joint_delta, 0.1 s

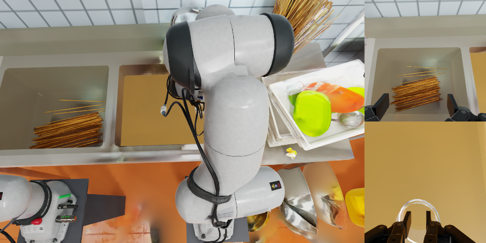R joints 8 31 -4 -142 20 164 0, 409 -293 -83, -13 3 -99, -25 -97 0, 27. L joints 3 -63 8 -160 4 123 7, 345 362 389, 45 0 -89, -1 -100 -1, 90. Camera -11 -193 882, 35 -1 -94, -2 -100 0

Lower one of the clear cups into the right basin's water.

R498503501505501498499501
